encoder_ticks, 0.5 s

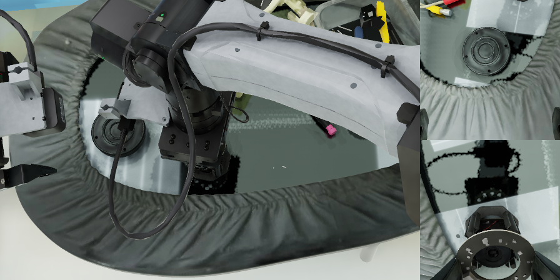R joints 53 127 108 -71 -1 -21, 254 35 59, -2 1 -100, 96 -28 -2, 54. L joints -2 77 54 -51 28 80, 266 222 115, 22 -47 -85, -97 -11 -19, 97. Camera -2 0 700, 37 4 -93, -7 -100 -7
2654,3490,3276,1235,2034,1813,54,2024,2922,2658,1467,2364,2963,97

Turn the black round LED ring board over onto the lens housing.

2561,3295,3051,1416,1797,1811,50,2009,2861,2559,1614,2541,2994,98
